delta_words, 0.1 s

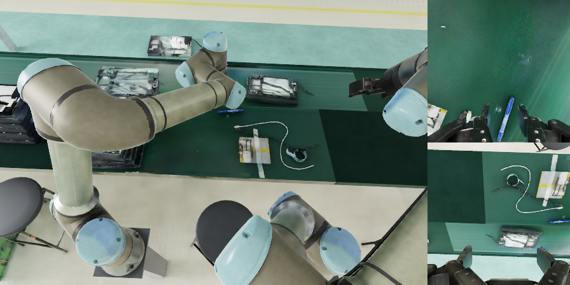R 442 503 476, 3 87 49, -100 2 2, 88. L 34 792 692, 6 99 9, -39 -6 92, 40. Camera 927, 2 85 52, 100 -2 0

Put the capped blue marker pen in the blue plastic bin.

L right 54 down 49 away 30 tipnear 3 cw 10 tipleft 2 open 1
